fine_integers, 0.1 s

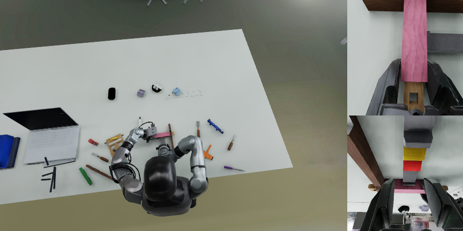R 249 12 39, 51 2 -86, -8 100 -2, 37. L 322 53 11, 4 -68 -73, -100 -7 0, 28. Camera 24 -35 1083, 38 -3 -93, -7 -100 0
24912,1216,3939,-1118,26081,42,3662,32224,5294,1074,18524,-17226,7267,2798

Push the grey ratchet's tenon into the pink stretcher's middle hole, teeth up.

24546,1433,5024,-1050,26120,243,3732,32043,5239,1003,18529,-17236,7149,4144
